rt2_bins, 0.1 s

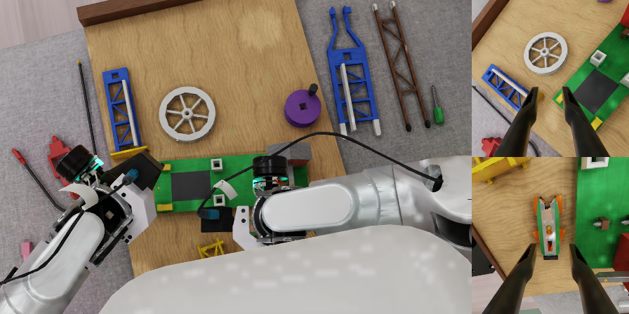R 205 -41 65, 2 0 -100, 98 -18 2, 30. L 312 105 109, 57 -46 -68, -77 -58 -25, 22. Camera 163 17 781, 19 -4 -98, -20 -98 0

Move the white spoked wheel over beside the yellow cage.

0 129 127 129 128 128 127 55 129 127 126 129 129 127 109
